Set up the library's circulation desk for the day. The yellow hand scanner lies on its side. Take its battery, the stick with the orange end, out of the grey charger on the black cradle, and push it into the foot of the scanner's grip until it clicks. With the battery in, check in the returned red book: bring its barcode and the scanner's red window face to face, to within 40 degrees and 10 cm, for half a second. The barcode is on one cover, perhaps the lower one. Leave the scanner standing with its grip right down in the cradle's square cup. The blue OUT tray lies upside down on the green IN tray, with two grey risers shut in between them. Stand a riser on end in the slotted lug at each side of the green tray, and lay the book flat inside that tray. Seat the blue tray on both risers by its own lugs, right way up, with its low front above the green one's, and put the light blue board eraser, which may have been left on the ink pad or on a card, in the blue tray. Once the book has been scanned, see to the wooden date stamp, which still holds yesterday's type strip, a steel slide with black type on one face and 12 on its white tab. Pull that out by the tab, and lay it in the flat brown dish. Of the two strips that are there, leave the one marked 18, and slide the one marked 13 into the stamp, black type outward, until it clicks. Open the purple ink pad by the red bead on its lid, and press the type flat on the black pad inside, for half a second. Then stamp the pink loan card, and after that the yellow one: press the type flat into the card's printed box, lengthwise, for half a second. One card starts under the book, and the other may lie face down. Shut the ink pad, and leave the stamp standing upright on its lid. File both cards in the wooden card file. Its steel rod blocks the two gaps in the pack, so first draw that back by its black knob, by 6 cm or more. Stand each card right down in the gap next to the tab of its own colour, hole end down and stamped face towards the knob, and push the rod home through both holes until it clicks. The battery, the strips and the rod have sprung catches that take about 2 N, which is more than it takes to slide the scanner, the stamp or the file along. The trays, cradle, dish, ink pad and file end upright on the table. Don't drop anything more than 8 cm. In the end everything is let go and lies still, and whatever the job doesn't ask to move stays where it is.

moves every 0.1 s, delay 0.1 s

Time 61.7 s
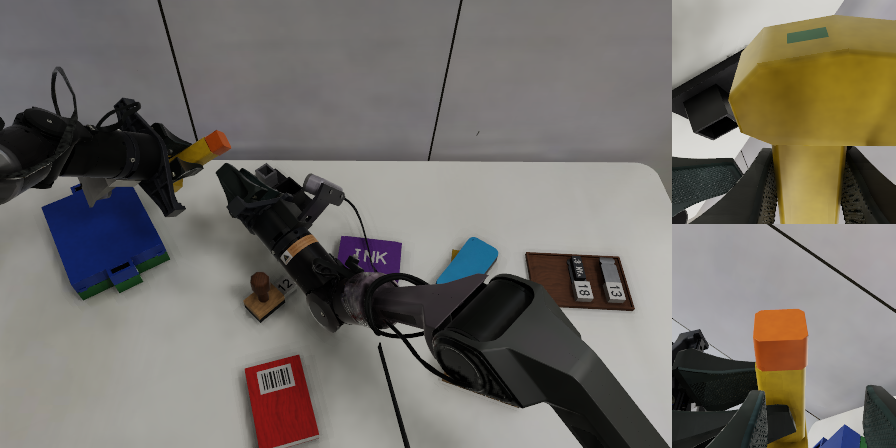C553 R465640378437480575533581549040 L451637383544569558456460580026

R502489500 L480473512517506519490
R501492500 L480474511517506519490
R501496500 L481475510516506520490
L481476509515506520490
L482476508514506521490
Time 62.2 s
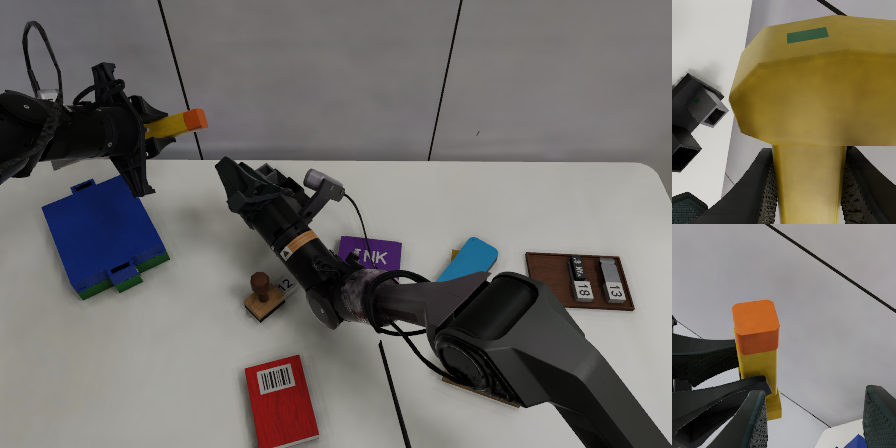C553 R465637378438478575531581550040 L444627387534564569474435572026

L481476507514506522490
L482476506514506522490
L483476506514506523490
L484477504514505523490
L485479502513505523490
